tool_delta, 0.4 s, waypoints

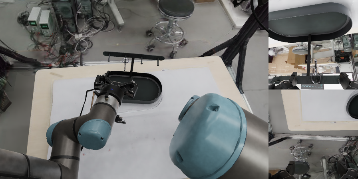R 405 347 569, -9 88 46, -98 0 -18, 87. L 2 589 425, 19 38 90, -98 -1 21, 88. Camera 760, 8 85 53, 100 -9 0

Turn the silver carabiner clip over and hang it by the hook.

L498498522499492499472
